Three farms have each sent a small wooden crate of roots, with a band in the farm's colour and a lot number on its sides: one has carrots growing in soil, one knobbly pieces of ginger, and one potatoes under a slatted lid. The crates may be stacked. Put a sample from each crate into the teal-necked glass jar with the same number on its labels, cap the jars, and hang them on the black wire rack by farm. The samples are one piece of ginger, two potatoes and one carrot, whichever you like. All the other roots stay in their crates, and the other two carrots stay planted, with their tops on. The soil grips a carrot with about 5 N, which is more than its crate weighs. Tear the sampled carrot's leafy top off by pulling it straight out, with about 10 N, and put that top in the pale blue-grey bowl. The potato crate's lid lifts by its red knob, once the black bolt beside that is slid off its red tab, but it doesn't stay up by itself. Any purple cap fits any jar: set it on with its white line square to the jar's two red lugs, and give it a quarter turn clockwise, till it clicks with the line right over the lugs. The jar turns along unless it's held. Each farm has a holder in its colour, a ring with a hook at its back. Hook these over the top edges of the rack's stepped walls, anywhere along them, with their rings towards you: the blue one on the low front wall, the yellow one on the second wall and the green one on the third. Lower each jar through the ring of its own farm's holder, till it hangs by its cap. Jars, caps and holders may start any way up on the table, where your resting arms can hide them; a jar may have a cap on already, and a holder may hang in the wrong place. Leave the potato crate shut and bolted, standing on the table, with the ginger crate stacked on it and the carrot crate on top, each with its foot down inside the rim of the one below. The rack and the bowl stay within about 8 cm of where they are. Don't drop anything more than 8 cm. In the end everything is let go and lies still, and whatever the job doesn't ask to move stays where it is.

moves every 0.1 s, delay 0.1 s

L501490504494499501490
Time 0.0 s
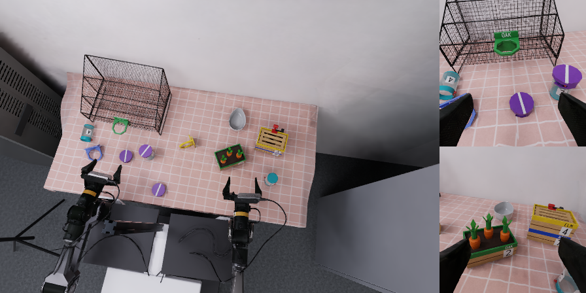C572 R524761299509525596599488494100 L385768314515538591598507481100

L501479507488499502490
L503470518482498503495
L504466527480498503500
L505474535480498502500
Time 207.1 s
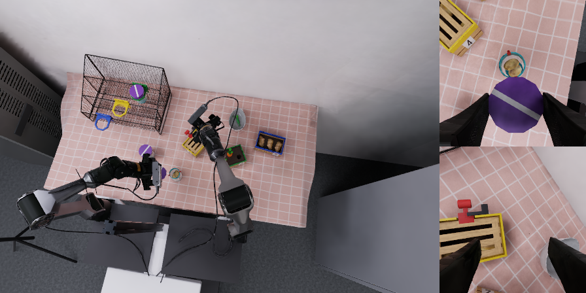C572 R488770356490580560569462562076 L437767304542590513510509401059

R498518478517490509500 L501492506
R488519473513487511500 L501493505
R485515476509488510500 L502493505
R482512474506487511500 L502493505
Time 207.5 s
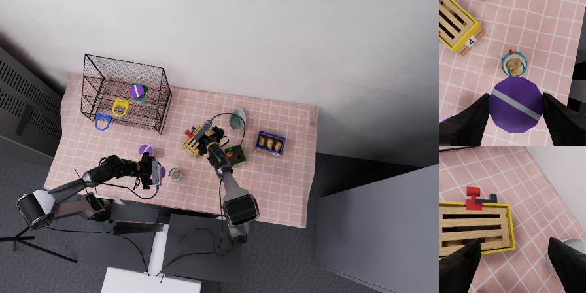C572 R487776348477571567565460564076 L437767304542590513510509401059

R479511471504486511500 L502494504
R480511472502487511500 L501496502
R479510469501487511500 L500498501
R478509467501487512500
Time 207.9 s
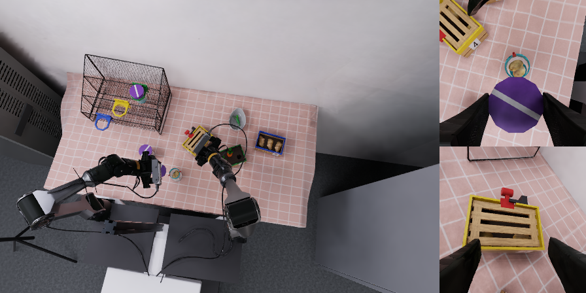C572 R481780338461566564559465572076 L437766305542590514511510401059

R479508468501488511500
R479508466500488512500
R479507464499488513500
R480507465498489512500
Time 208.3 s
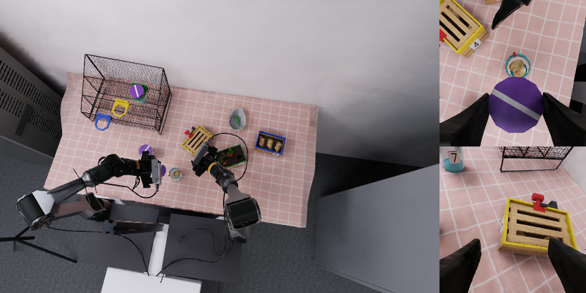C572 R475783327445561557553473580076 L437766305542590514511510401059

R480507463496489513500
R480508461495490514500
R482507464495492513500
R483507467494494513500
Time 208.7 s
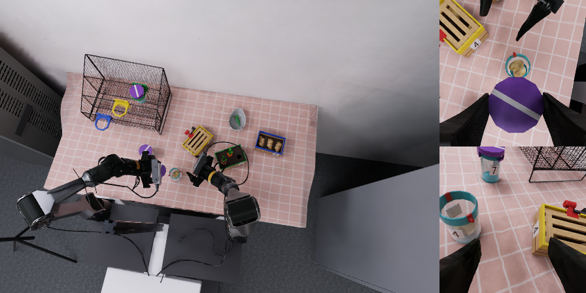C572 R469785315432555548547483586076 L437766305542590514511510401059

R484506471494495512500
R486505475494496511500
R486505481495498509500
R487506487496499507500
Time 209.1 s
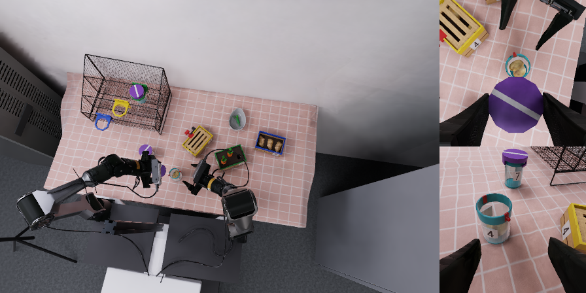C572 R465786307424551541544493590076 L437766305542590514511510401059

R488507491497500506500
R491506493497500505500
R494504495498500504500
R495505496
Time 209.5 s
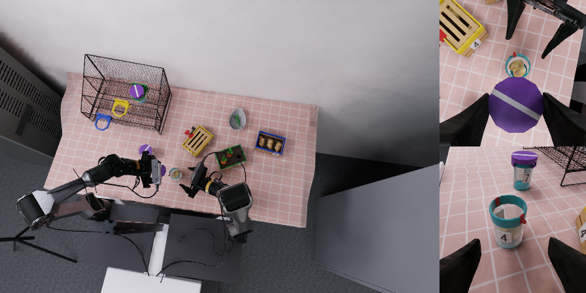C572 R462788305422548539543498590076 L437766305542590514511510401059

R494506497
R493506498
R493506500
R495504501
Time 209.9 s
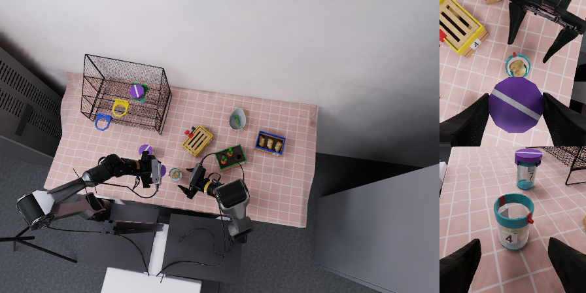C572 R460790304421549538543499590076 L437766305542590514511510401059

R497502502
R498500502
R499500502
R499499502
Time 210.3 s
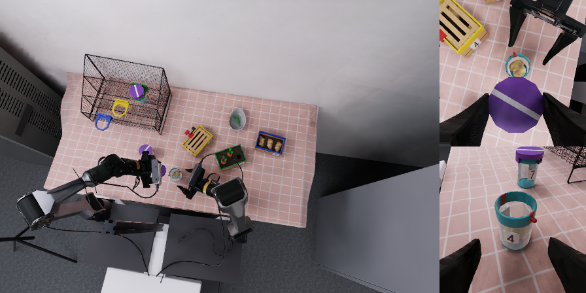C572 R459791304421549538543499590076 L437766305542590514511510401059

hold
hold
hold
hold
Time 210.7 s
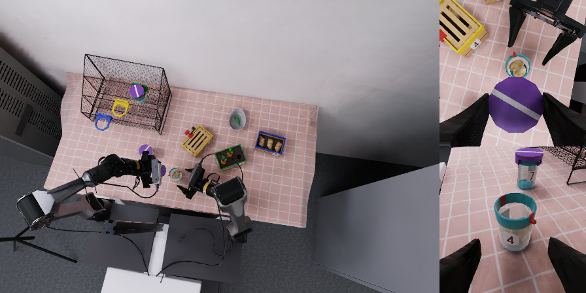C572 R459791304421548539544499590076 L437766305542590514511510401059

hold
hold
R494507503499500499500
R489513507
R489512507
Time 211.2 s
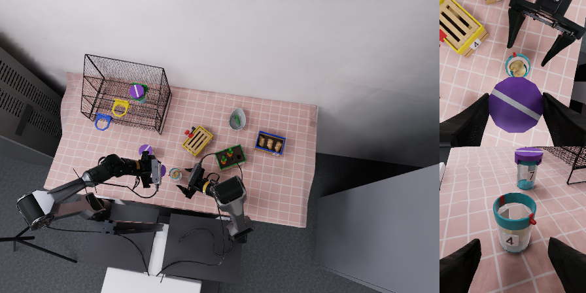C572 R458792305421548538544500590076 L437766305542590514511510401059

R489509506
R489507505
R489506505
R491505504
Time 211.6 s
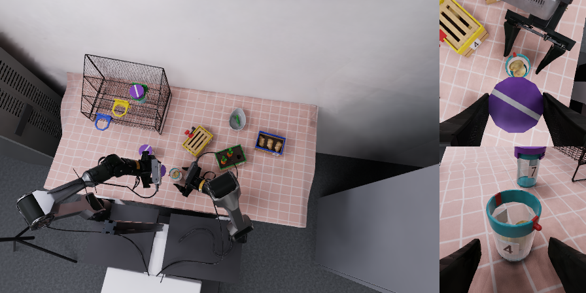C572 R454795307421549538544500590076 L437766305542590514511510401059

R493504503
R494504502
R494504503
R493504503
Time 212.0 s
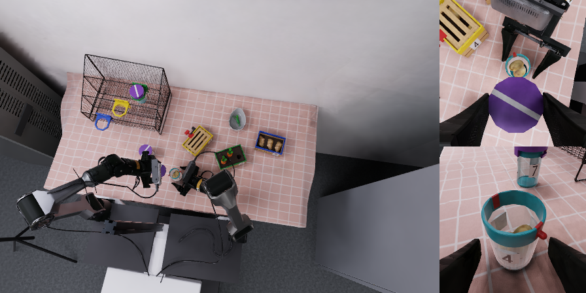C572 R452797308422549538544500590076 L437766305542590514511510401059

R494503503
R496502501
R498501500
hold
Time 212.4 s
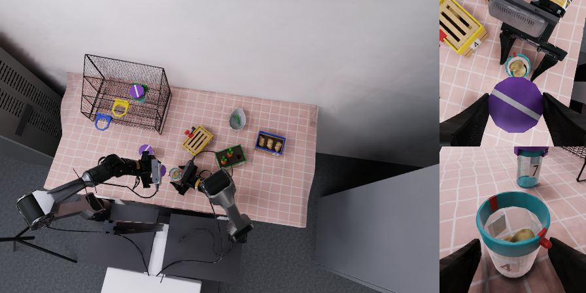C572 R450798309422549539544499590076 L437766305542590514511510401059

hold
hold
R500500499500500500460
R500500500500500500460
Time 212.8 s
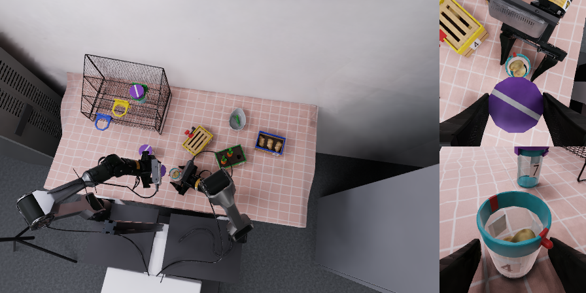C572 R450798309422549539544499590055 L437766305542590514511510401059

R500500500500500500460
R500500500500500500460
R500500500500500500460
R500500500500500500460
